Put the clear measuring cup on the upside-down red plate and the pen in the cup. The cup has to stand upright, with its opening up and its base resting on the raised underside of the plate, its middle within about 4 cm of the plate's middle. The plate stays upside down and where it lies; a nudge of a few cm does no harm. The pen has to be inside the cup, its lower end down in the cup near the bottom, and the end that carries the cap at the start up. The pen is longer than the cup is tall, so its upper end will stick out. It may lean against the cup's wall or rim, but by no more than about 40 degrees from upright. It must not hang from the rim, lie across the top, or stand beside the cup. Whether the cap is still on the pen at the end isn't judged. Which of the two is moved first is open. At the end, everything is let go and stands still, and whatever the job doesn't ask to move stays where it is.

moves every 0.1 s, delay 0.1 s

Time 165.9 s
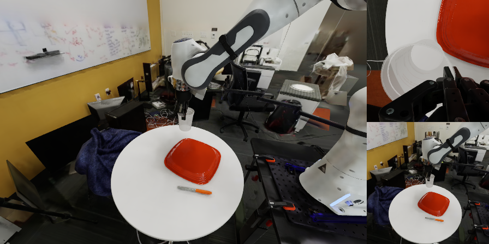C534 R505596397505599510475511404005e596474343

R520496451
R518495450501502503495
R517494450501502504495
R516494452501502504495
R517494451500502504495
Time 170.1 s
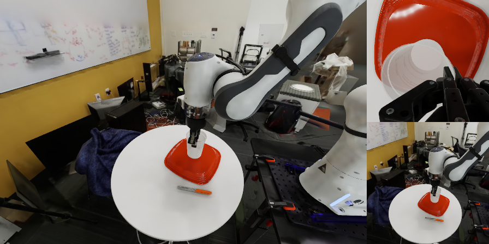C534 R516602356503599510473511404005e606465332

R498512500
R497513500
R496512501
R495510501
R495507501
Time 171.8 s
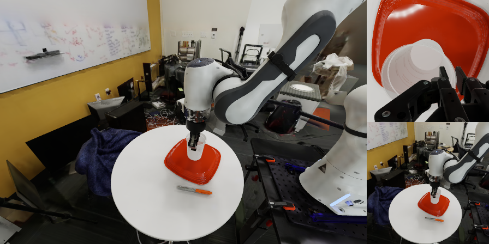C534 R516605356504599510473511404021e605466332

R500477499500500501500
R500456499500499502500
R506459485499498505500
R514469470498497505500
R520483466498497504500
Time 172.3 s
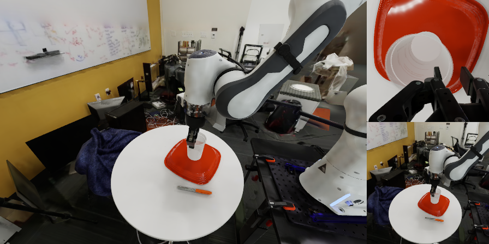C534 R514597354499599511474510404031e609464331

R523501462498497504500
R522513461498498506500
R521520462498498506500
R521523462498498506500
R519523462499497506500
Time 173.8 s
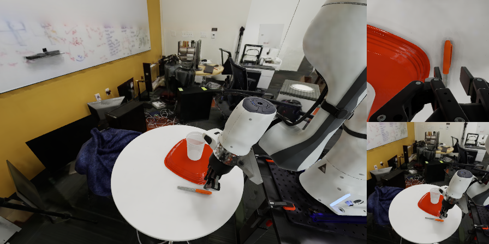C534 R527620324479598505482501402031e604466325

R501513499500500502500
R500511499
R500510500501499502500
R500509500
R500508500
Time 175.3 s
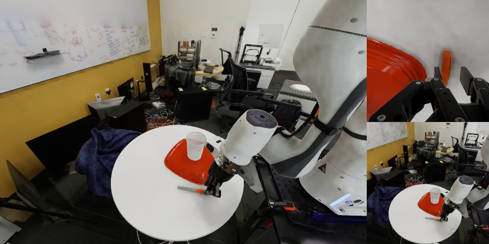C534 R528626322477597505483500402031e597470320

hold
R499503500
R499506500
R499507500
R498509500500499501500
R497511501
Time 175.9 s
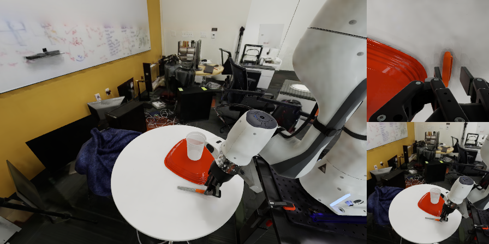C534 R528627323477597505483501401031e596471320

R497510501
R497511501
R496511500
R496509500
R497509500
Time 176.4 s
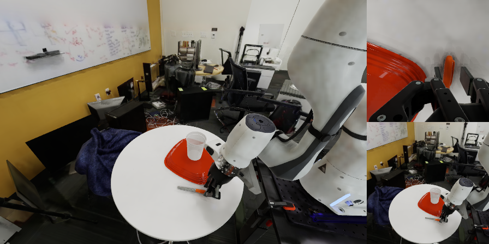C534 R528630323476597504484500401031e593473318

R497509500
R497509501
R497509501
R497509501
R498509500
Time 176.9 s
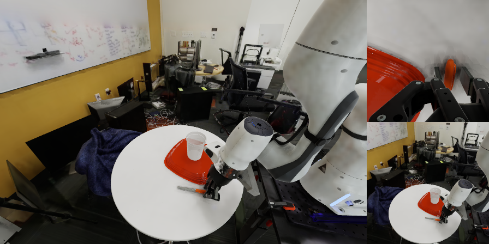C534 R528632323476597504484500401031e591475317

R500500500
hold
hold
hold
hold
R500500501500500500469
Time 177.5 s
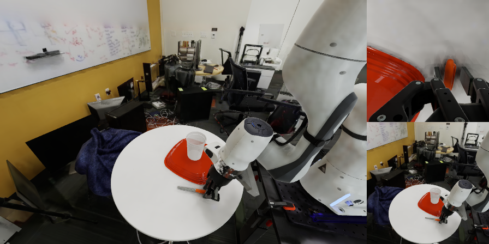C534 R527633323475597504484500401031e590475317

R500500501500500500469
R501500500500500500472
R501500499500499500483
R501500499500499500488
R501500500500499500488
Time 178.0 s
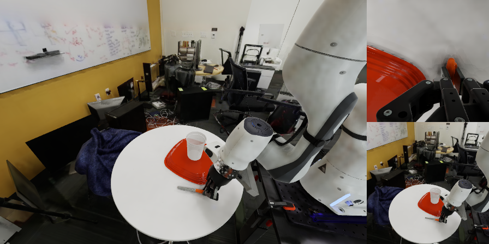C534 R527632323475597504483500401012e590475317

R501500500500499500488
hold
hold
hold
R502482500500499495490
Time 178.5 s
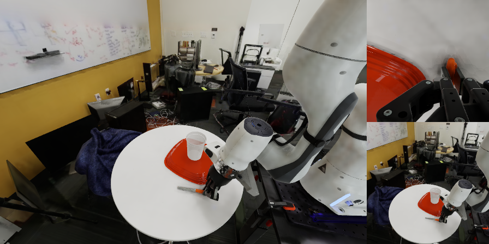C534 R527632323475597504484500401012e591475318

R502479500500499494490
R501464502500498491490
R499460506501497492490
R498446511502496487490
R500436514502495481490
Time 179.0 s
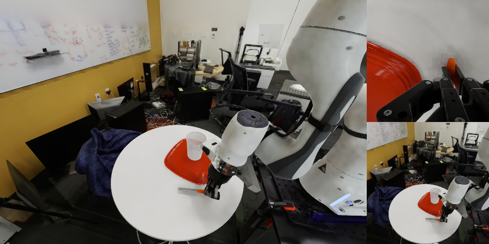C534 R528627321484599502486500401012e597470326

R501428515502494477490
R500423515502493476490
R500424517501493475490
R500428520501493475490
R499432526501493474490
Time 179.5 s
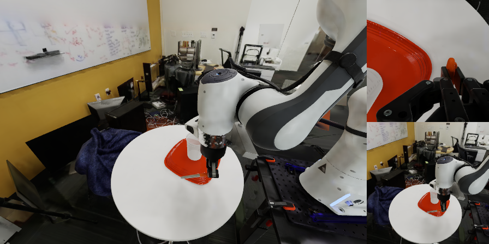C534 R529603325513599504495504400012e611463328

R497436531501494474490
R496440538501495474490
R494446544501495473490
R492455554502495473490
R491461562503494472490
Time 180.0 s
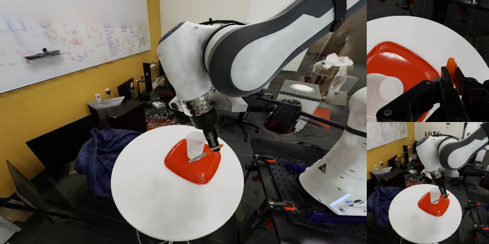C534 R532580334544590505507503400012e609464330

R490471565503495474490
R489479561504496477490
R489484555504497480490
R490489541504498486490
R491490536505499488490
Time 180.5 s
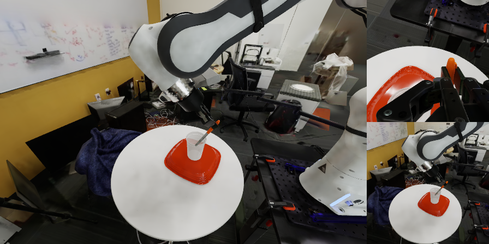C534 R532571352567574509515498401012e595473336

R493490534505499490490
R494489534506499491490
R494490532506499492490
R495491530506499493490
R495492527506499493490
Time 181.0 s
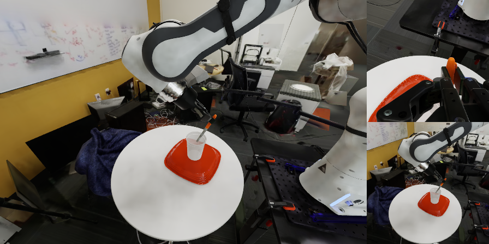C534 R531570359574566511518496402012e587479339

R496492526506500494490
R496491526506500494490
R496491526507500494490
R496491523507500495490
R496492520507500497490
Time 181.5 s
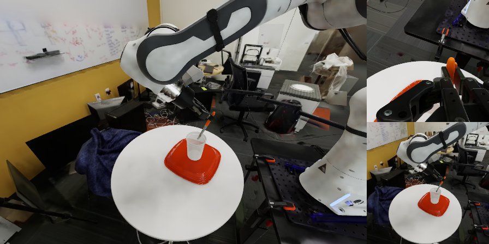C534 R531570363578562512519494402012e584482340

R497492517507500498490
R497491516507500498490
R498491515507500498490
R498491515507501498490
R498493512505501499490
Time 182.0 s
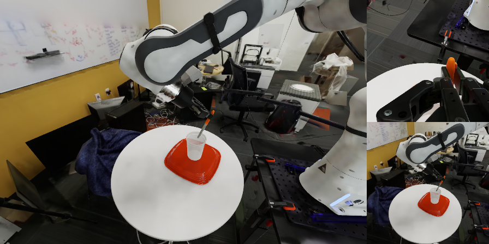C534 R531569365579560513520496402012e583484341

R498496507504501499490
R498499503
hold
hold
hold
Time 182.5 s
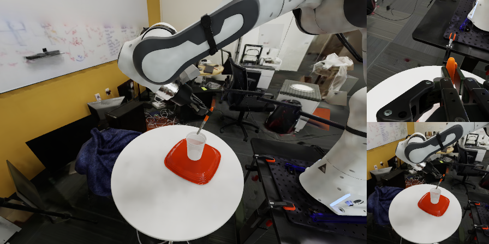C534 R530568368579559515519500402012e582485341

hold
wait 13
R500514500
R498529499
R496542499
R493554499
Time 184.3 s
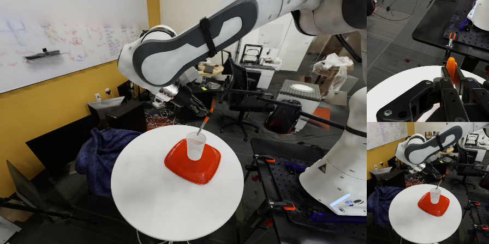C534 R530570367580558515519500402012e581486341

R492558499
R492556499
R493543499
R493536499
R492530499
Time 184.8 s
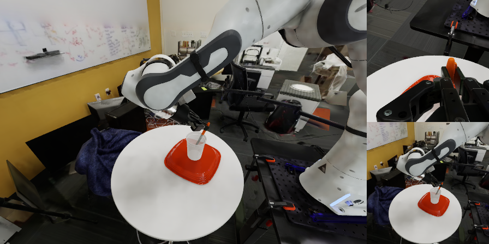C534 R529586367581557515519499402012e576492342

R491527499
R491525499
R491522500
R491520500
R491519500
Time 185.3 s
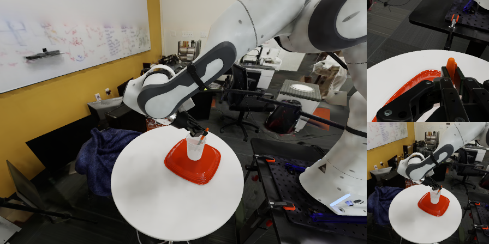C534 R529593367580558515519499402012e574495343

R491519500
R491519500
R491520500
R491517500
R491514500
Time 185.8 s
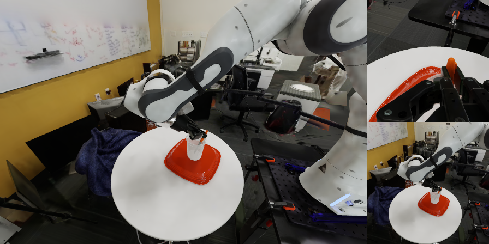C534 R528596367580558514519499402012e573497343

R491511500
R491510500
R492510500
R492510500
R494509499
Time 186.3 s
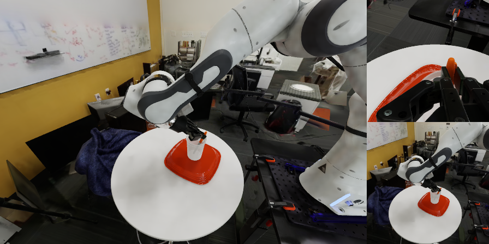C534 R527597367580558515519499402012e573498343

R496506499
R498503500
hold
hold
hold
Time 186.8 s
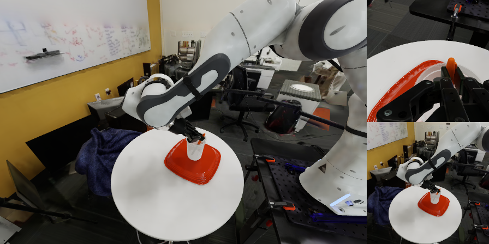C534 R526599367579559515519500402012e572499343

hold
hold
R501500499499500500523
R501500499499500500523
R501499499499500500523
R501499499499500500513
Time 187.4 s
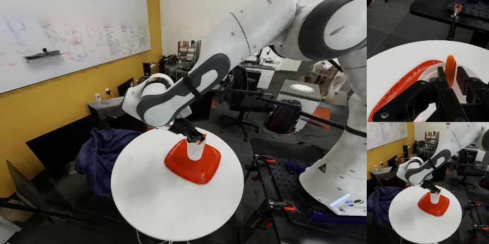C534 R526599367579559515519500402026e572499343

R493478498499500503500
R486457497498500506500
R479437495497500513500
R478423492495500517500
R488437492496500513500
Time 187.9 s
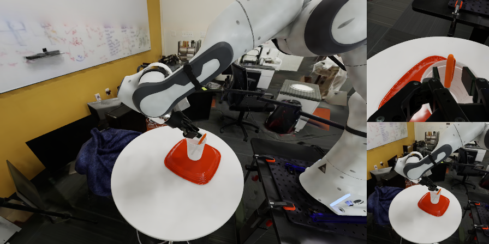C534 R519588367573567515519501402035e574495342

R498459494496500508500
R506484495497500503500
R510500496
R510506496
R508504496
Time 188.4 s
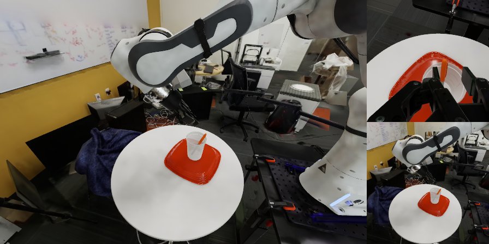C534 R517577366568572514518501402035e580487341

R505501497
R503498498
R501496499
R501495500
R501496500
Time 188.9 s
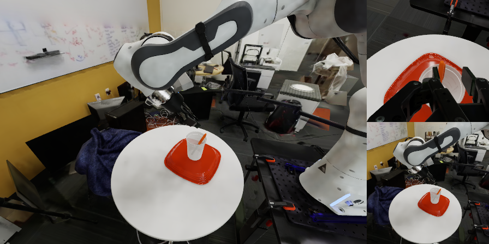C534 R518579365568572512519499402035e580487341

R501498500
hold
hold
hold
hold
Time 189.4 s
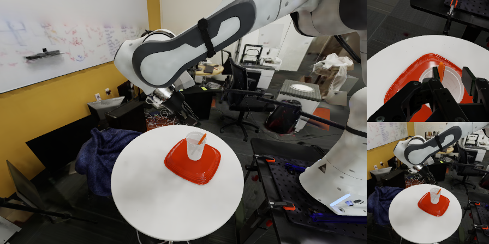C534 R519578365568573513519499402035e581486341

hold
hold
hold
hold
hold
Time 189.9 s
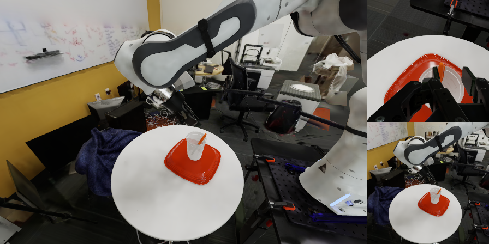C534 R519578365568573512519499402035e581486341

hold
hold
hold
hold
hold
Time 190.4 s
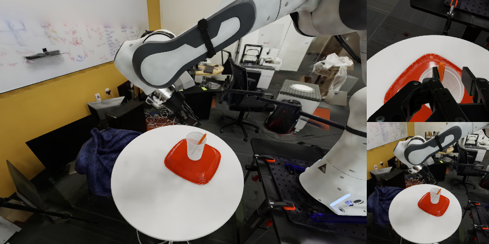C534 R519578365568573512519499402035e581486341

hold
hold
hold
hold
hold
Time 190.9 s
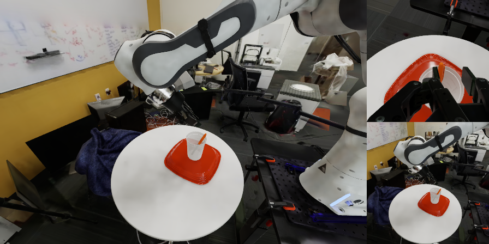C534 R519578365568573512519499402035e581486341

done
